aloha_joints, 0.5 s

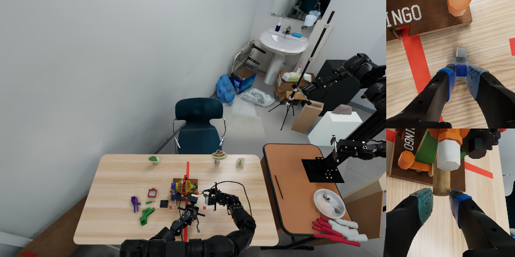R joints 37 40 -69 48 -12 10 43, 352 -129 97, 45 75 -49, 77 -4 64, 15. L joints -13 7 46 62 -11 29 43, 281 -59 25, 48 -14 -87, -28 -96 0, 10. Camera -68 -62 1273, 62 0 -78, -1 -100 -1
[-0.222, 0.116, 0.808, 1.074, -0.196, 0.508, 0.743, 0.11, 0.653, 0.701, -1.209, 0.839, -0.211, 0.181, 0.744, 0.16]

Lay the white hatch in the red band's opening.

[-0.222, 0.121, 0.810, 1.077, -0.193, 0.512, 0.742, 0.00, 0.668, 0.696, -1.207, 0.831, -0.209, 0.192, 0.747, 0.00]
